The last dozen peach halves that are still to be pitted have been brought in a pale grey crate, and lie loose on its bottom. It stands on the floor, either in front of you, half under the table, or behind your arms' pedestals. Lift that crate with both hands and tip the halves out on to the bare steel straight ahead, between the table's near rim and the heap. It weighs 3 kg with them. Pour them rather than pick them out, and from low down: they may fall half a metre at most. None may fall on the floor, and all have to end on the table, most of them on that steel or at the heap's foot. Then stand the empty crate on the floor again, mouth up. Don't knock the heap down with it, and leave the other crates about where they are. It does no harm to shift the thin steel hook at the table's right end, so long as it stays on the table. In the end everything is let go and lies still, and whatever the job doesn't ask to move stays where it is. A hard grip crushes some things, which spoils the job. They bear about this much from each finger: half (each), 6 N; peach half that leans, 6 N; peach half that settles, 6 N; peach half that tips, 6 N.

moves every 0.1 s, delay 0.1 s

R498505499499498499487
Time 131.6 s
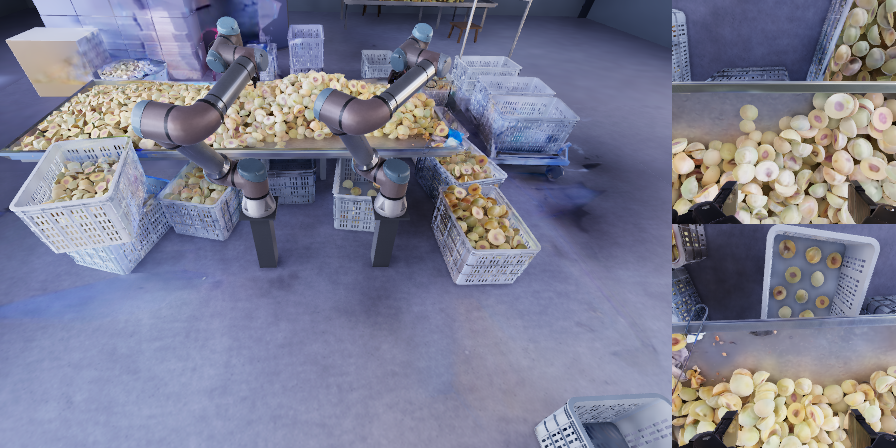C544 R583651634495588547400496496087 L402650629496588547400498495088

R497510499498497498487
R492526497496492496487
R488539495494488494490
R481559492490482491500
R476575489488477489500
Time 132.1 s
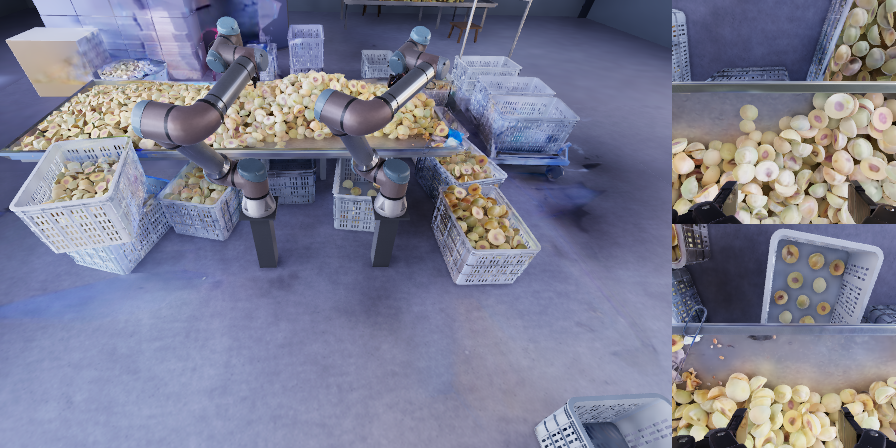C544 R582656633495590544400498491075 L402650629496588547400498495088

R472588486486473487500
R470597483484470485500
R469602481484468485500
R468604479483467484500
R468604476484466484500
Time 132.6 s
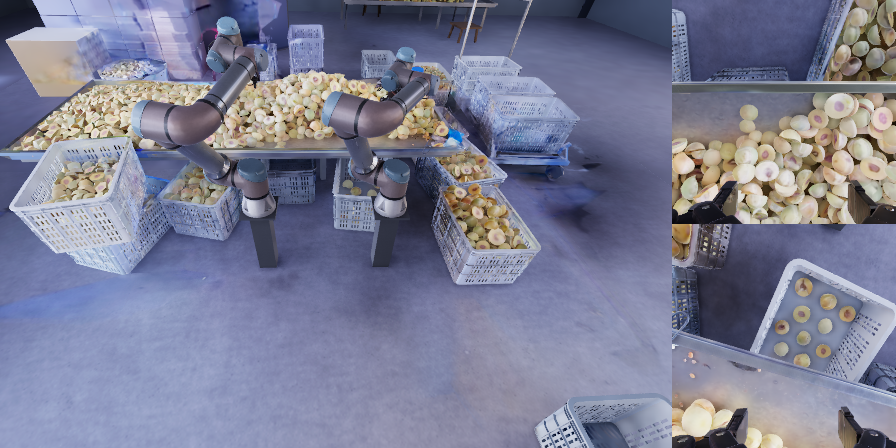C544 R573682630497596529407508463075 L402650629496588547400498495088

R468604474484466484500
R468604471484466484500
R469603469484466484500
R469602466485466485500
R470601464485465485500
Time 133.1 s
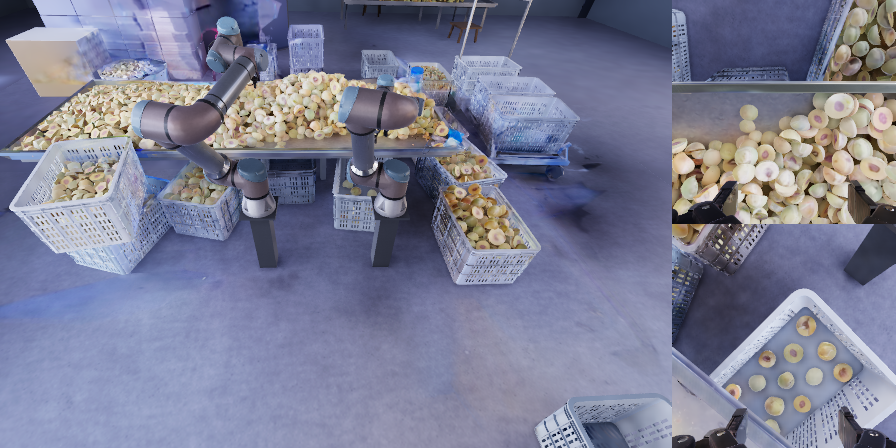C544 R564713622506599513428513432075 L402650629496588547400498495088

R471600460485465485500
R471599457485464485500
R473596453485464485500
R474593450486464486500
R478582451487467487500
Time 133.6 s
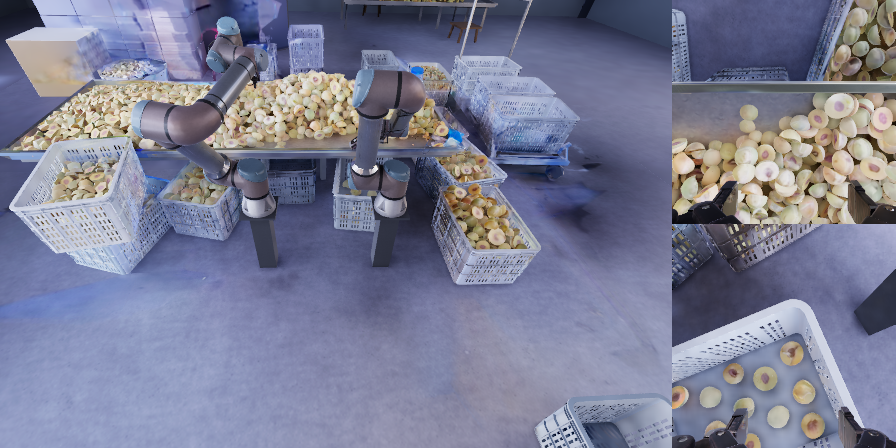C544 R555743611518598501459509409075 L402650629496588547400498495088

R481572454489470489500
R486555463491476491500
R490541471493482493500
R494526481496488496500
R496515488498493497500
